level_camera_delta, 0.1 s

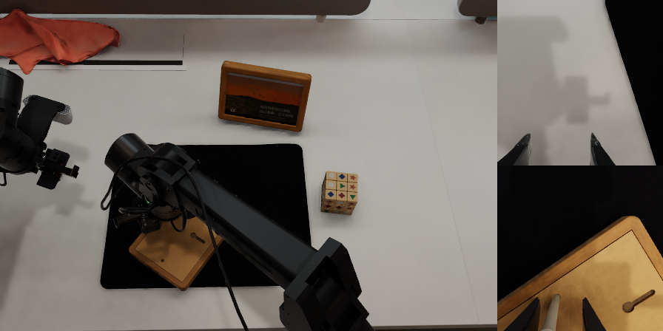R -112 810 369, -7 97 23, 93 -2 36, 31. L -317 753 418, 8 97 24, 95 1 -33, 43. Camera 857, 2 87 50, 100 -3 0

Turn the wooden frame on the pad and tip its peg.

R495494502501499503505 L500500500500500500499
